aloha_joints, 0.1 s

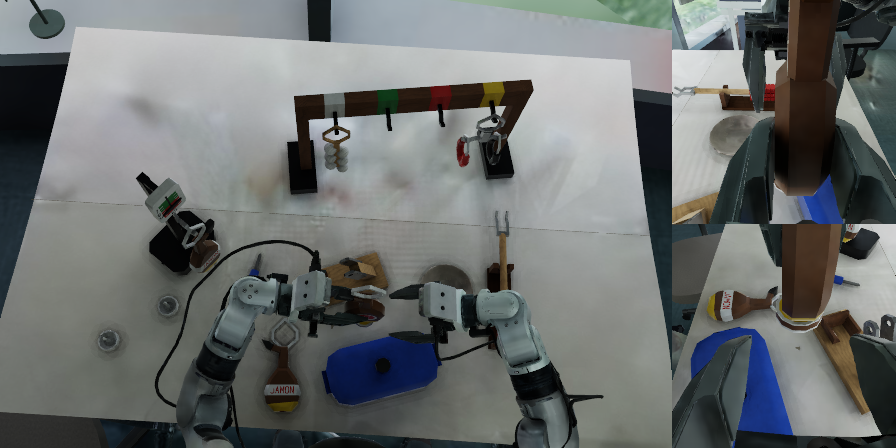R joints -53 -55 23 6 40 24 74, 301 -63 179, 0 90 -44, 100 1 1, 58. L joints -53 34 -13 1 -32 36 -70, 302 -6 199, -1 -98 -18, -100 1 0, 26. Camera 73 27 1132, 37 1 -93, 6 -100 1
[-0.927, 0.597, -0.235, 0.025, -0.566, 0.624, -1.229, 0.31, -0.917, -0.956, 0.410, 0.108, 0.704, 0.422, 1.293, 0.70]

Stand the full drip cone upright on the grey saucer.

[-0.927, 0.597, -0.235, 0.025, -0.566, 0.624, -1.229, 0.17, -0.926, -0.892, 0.447, 0.075, 0.685, 0.448, 1.215, 0.71]
